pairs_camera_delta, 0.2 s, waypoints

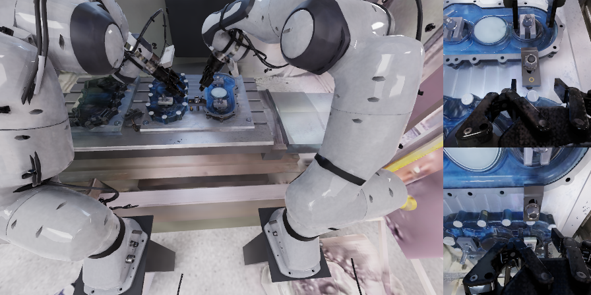R -100 -312 865, -54 52 66, 7 81 -58, 48. L -196 -288 883, 60 42 68, 8 82 -57, 62. Camera 683, 5 -58 -81

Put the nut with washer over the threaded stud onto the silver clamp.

R: position x=+11 y=-13 z=-20 rotation rx=-0.2 ry=+0.2 rz=-0.1 grip=+1 | L: position x=-10 y=-11 z=-19 rotation rx=-0.4 ry=-0.1 rz=+0.2 grip=+1
